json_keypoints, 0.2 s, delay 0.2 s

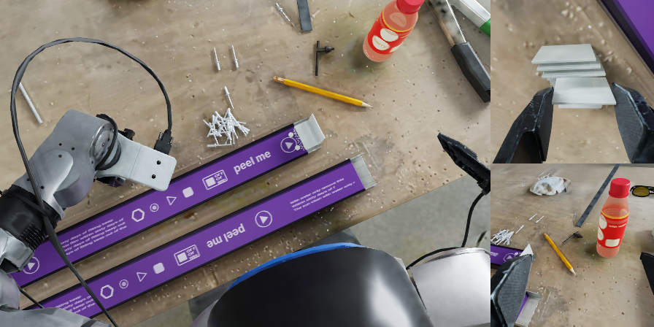R 161 -282 172, 88 38 -28, 38 -92 -5, 82. L 267 168 39, 0 0 -100, -81 59 0, 41. Camera 102 28 708, 16 -5 -99, -31 -95 0
{"right": {"points": [55.7, -328.2, 205.8, 141.7, -235.1, 175.0, 181.1, -329.3, 169.8]}, "left": {"points": [267.5, 167.5, 158.6, 242.6, 185.6, 38.6, 292.1, 149.5, 38.5]}}

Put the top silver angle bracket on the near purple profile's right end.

{"right": {"points": [55.8, -328.2, 205.9, 141.7, -235.1, 175.2, 181.1, -329.2, 169.9]}, "left": {"points": [269.0, 165.7, 204.7, 260.2, 170.8, 84.8, 276.2, 158.8, 84.7]}}
